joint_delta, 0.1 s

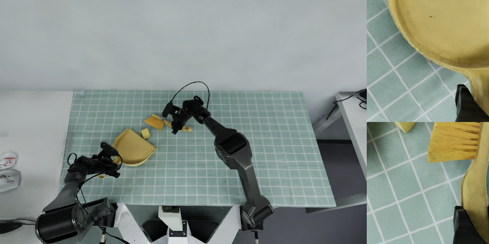R joints 32 130 -102 20 53 -46, 397 24 53, 6 34 -94, 93 -35 -6, 22. L joints 16 67 -19 -35 36 78, 191 281 61, 31 -24 -92, -57 -82 2, 25. Camera -90 -37 1031, 46 2 -89, 2 -100 -1

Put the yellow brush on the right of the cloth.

R500493495501505498478 L500500500500500500487
